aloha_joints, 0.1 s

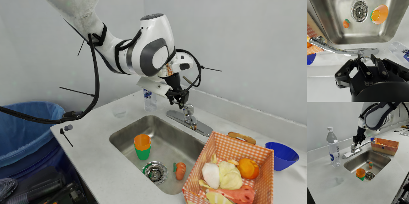R joints -15 15 15 -123 -12 157 12, 651 7 282, 35 -2 -94, 4 100 0, 45. Camera 193 -345 614, 60 64 -49, 72 -69 -3
[-0.257, 0.254, 0.265, -2.151, -0.217, 2.741, 0.214, 0.52]

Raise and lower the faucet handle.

[-0.262, 0.254, 0.270, -2.150, -0.211, 2.739, 0.208, 0.52]
